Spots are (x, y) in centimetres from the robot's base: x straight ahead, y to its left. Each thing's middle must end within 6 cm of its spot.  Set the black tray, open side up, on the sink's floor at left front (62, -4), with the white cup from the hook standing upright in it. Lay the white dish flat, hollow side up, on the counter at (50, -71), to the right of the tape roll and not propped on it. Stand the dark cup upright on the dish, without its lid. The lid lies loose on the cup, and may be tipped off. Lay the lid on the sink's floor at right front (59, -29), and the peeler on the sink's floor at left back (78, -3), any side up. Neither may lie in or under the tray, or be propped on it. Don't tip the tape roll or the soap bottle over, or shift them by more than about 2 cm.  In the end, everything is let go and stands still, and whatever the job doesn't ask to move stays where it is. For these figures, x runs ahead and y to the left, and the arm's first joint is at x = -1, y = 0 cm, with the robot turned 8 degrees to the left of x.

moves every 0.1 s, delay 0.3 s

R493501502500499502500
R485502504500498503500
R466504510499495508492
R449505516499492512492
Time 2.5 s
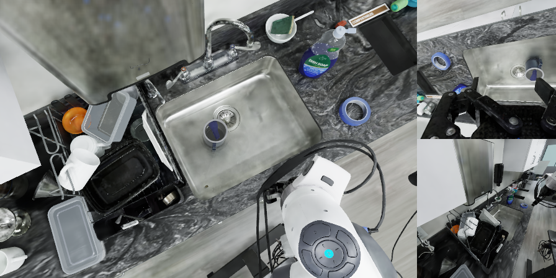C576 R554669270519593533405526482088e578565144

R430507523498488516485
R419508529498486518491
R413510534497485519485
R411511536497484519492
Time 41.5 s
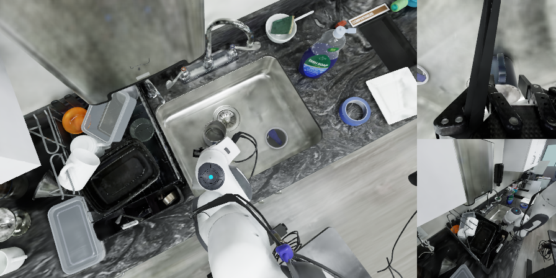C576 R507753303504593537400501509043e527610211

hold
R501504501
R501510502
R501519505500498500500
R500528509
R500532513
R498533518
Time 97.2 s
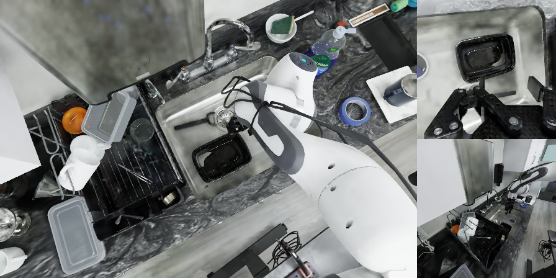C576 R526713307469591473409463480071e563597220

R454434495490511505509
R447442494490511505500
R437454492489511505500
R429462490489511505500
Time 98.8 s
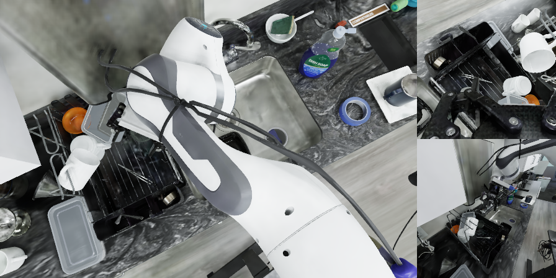C576 R452665285448572454414459531088e548597214

R465492511497507504500
R471494513497506505500
R480496514498505504500
R486497515499505504500
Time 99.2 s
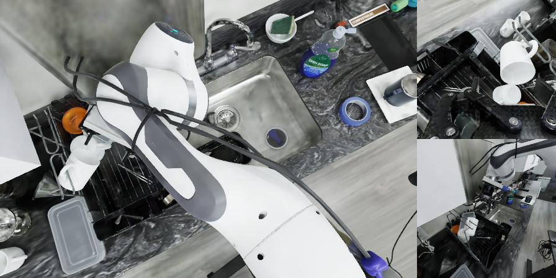C576 R438662282445569453417460538088e543601215

R489497514500504504500
R490497513500504504500
R491497513500504504500
R491497513500504504500
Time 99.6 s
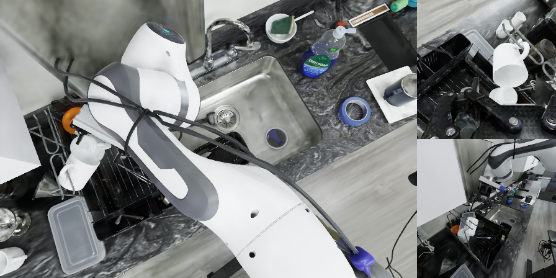C576 R435662282444568453417460540088e541603216

R493498511500503503500
R495499508499502502500
R498499505
R499499502
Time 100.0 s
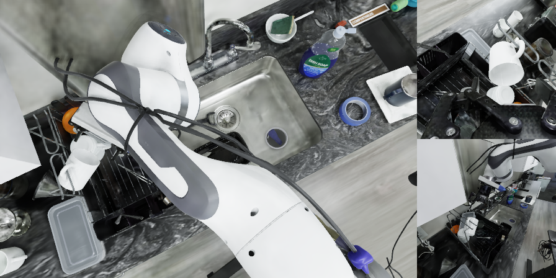C576 R433661284442568454419459542088e541604217

hold
R501499498
R501499498
R501500498
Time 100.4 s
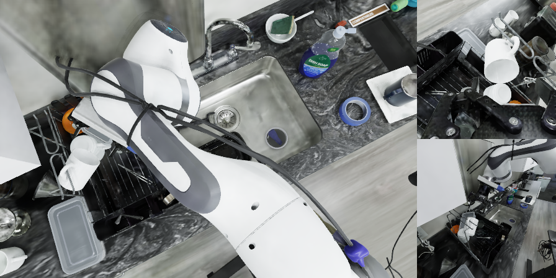C576 R432661286440566455420458543088e541606218

R502500498
R502500498
R499503496
R496505494501499500500
R489513489501498499500
R483520484
R479526483
R478528483
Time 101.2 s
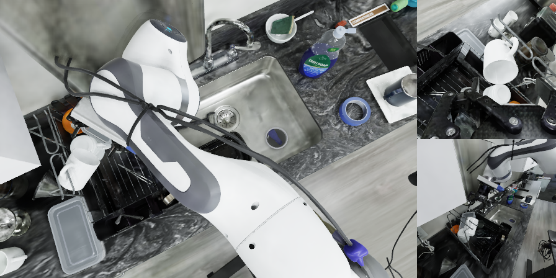C576 R431661285440566455420458543088e540606218

R483526486
R487522489
R492516493
R496511496
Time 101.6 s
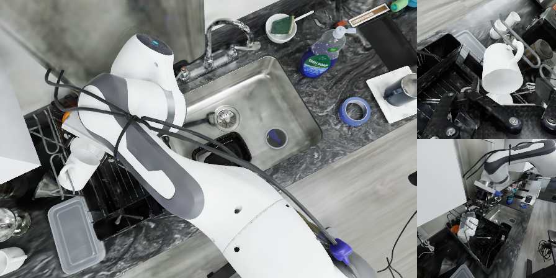C576 R425667280441566453420458542088e538607217

R498507498
R500506499
R500505499
R500505499
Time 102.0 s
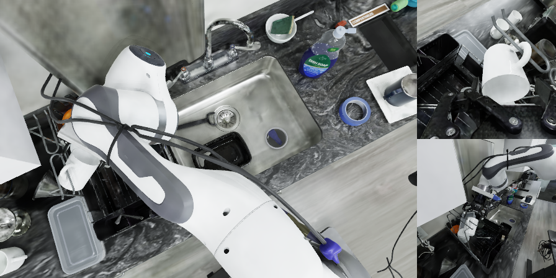C576 R422671278441566453419459543088e536608217

R500505499
R500504498
R501502498
R501500498
R502498499
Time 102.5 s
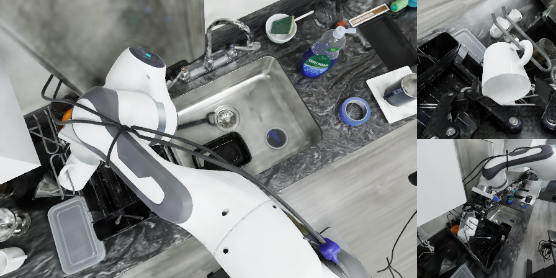C576 R422672278441567454420459543088e536608216

R502497499
R502497499
R502498500
hold
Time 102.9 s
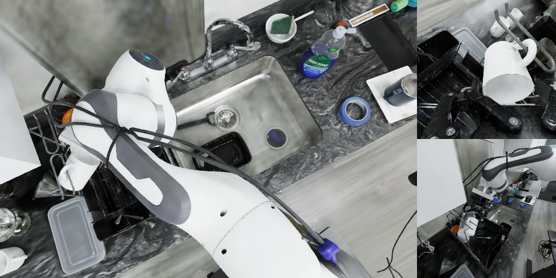C576 R422673278441567454420458542088e536608216

R502501501
R501502501
R501502501
R501501501
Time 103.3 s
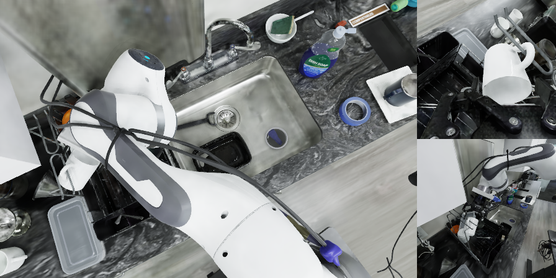C576 R422672277441567454419458542088e536607216

hold
hold
hold
hold
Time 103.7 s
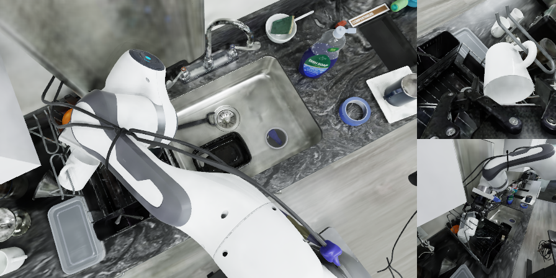C576 R422672278442567455419458542088e536607216

R500499500500499500460
R500499500500499500460
R500499500500499500460
R500499500500500500460
R500499500500500500460
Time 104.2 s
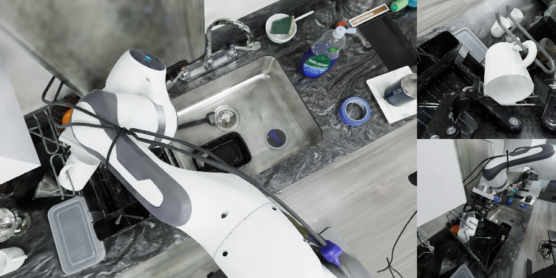C576 R422672278441567455419458542080e536607216

R500499500500500500460
R500499500500500500460
hold
hold
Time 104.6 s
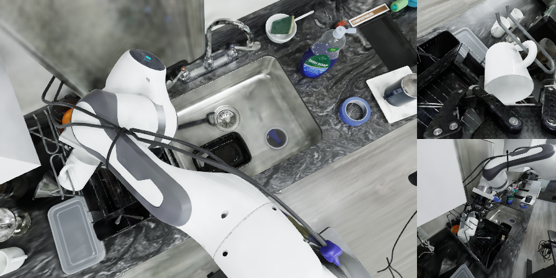C576 R422672278441567455419458542071e536607216

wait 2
R501498499501500498490
R503496498502500496490
R507494493504500493490
R512494488505500490490
R516496479505500487490
R520497473505500486490
R521498471504501488490
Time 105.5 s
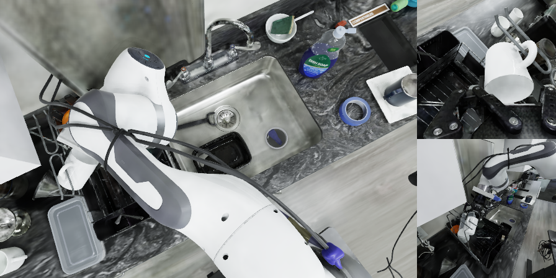C576 R423670278442569456419458540071e536605215

R522498471504502490490
R521498472503502493490
R521498472502502494490
R522499468502502495490
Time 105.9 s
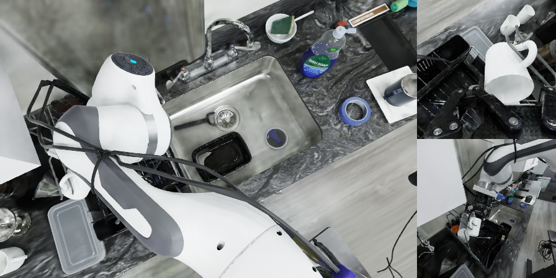C576 R426668271449575457415464537071e537598209

R522499464502502496490
R532499473505500497490
R542498482507498497490
R559497504512495496490
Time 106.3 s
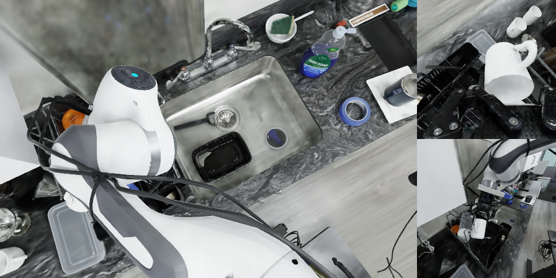C576 R431666264452577458413467537071e541589203

R574498522516492495490
R582500534519490495490
R584502538520489495490
R580510536520488494490
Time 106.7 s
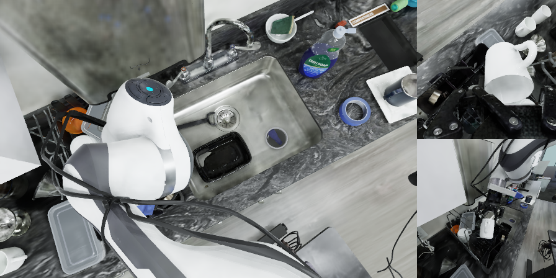C576 R443665261456581462412467533071e547581196

R575517535520488494490
R568530533520488494490
R563539532520487494490
R559551531520487494490
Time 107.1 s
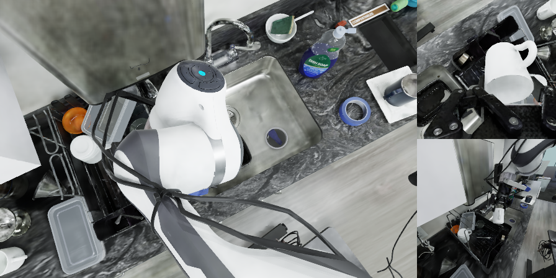C576 R468665274462589474408466518071e554576192

R557558530520486493490
R555562530521486493490
R553564530521486493490
R547567529520486494490
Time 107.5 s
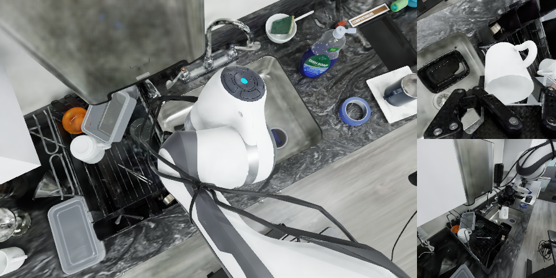C576 R488676286469594488405469502071e558575191

R542570528520486493490
R534575525520486493490
R526578522520486493490
R515584516519485493490
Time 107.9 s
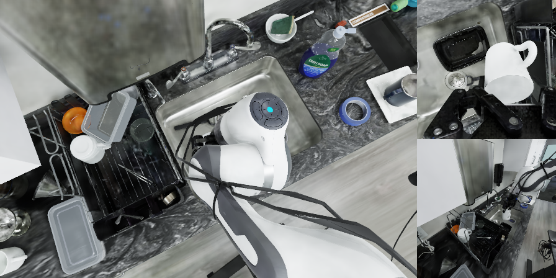C576 R505695295475597504404475485071e559576194

R504587511519485494490
R495590508518486496490
R490591506518487497490
R489584506514489498490
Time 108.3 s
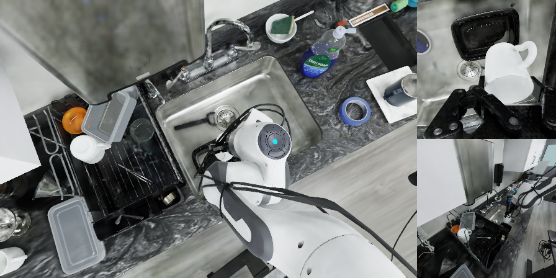C576 R517718300481596521405487470071e557583204

R489576507511491499490
R487563510507494500490
R484552513505495501490
R483541514504496502490
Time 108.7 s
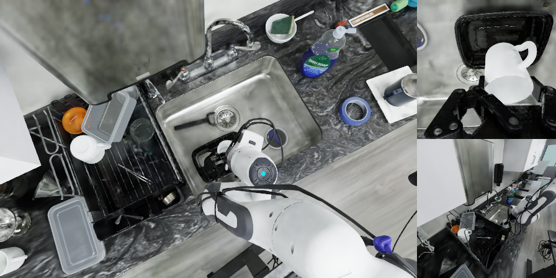C576 R518743299483593533409498459071e554597218

R483534513504497503490
R484526511503497503490
R485521510503497503490
R485514509503497503490
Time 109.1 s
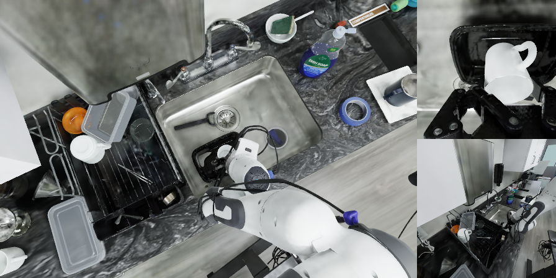C576 R519758299484592535410501457071e552610225

R485508508502497503490
R485505507502497503490
R485503506502497503490
R486503506502497503490
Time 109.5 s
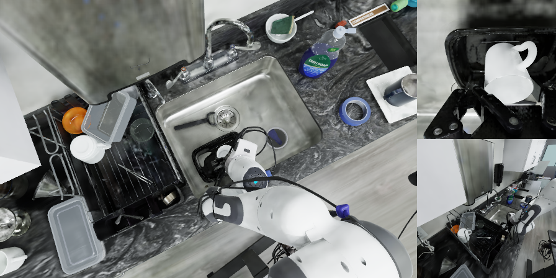C576 R519764300484592536410501457071e552615228

R486504505502497502490
R489504504502498502490
R493504503
R496503502
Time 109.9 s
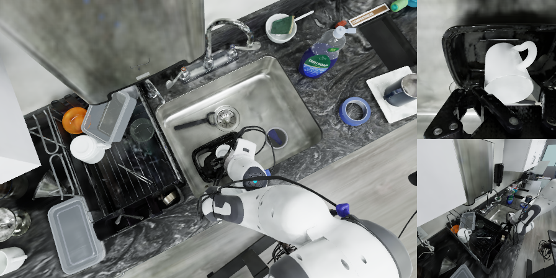C576 R517764301483591536410501456071e553616228

hold
hold
hold
hold
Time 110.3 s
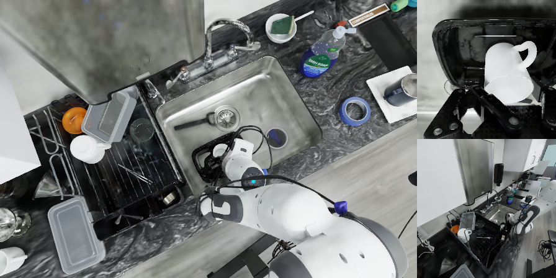C576 R515765302481591538411500455071e553618229

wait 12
R501500498499500500517
R501500498499500500517
R501500498499500500517
R501499499499500500512
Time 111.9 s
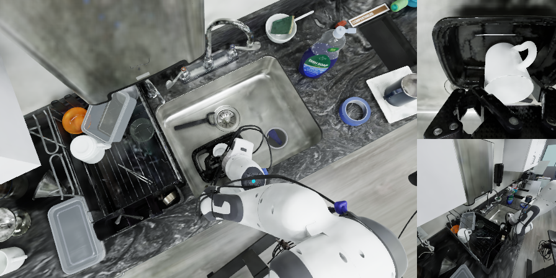C576 R515765302481590538411500455071e553618230

R500499499
hold
hold
hold
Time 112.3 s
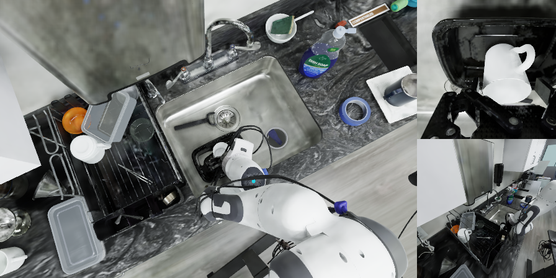C576 R515765302481591538411500455088e553618230

hold
hold
hold
hold
R502494498
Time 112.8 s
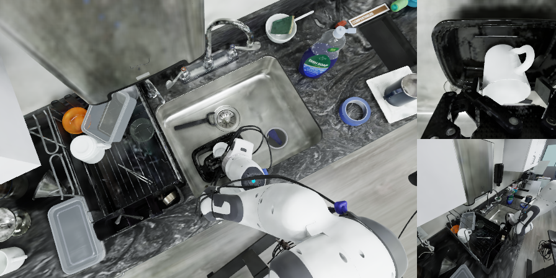C576 R515765302481591537411500455088e553618230

R504489495
R507474488
R509461483
R514442478
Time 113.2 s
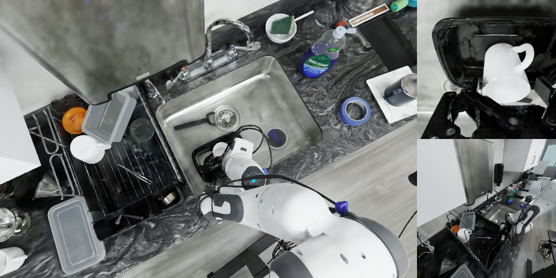C576 R515764302481591537411500454088e554617229

R518428475
R522419474
R524416473
R524420473
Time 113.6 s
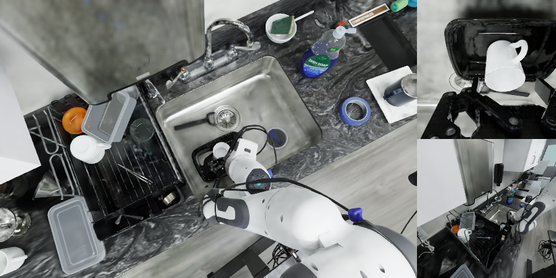C576 R517754299481591538411500454088e556608225

R522426474
R519436477
R516444480
R512454484
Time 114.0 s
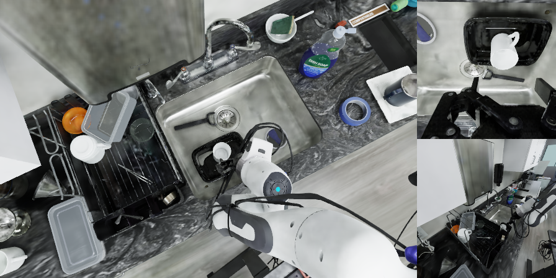C576 R524732295480591537411500454088e563589213

R509462488
R506472492
R503479495
R500487498
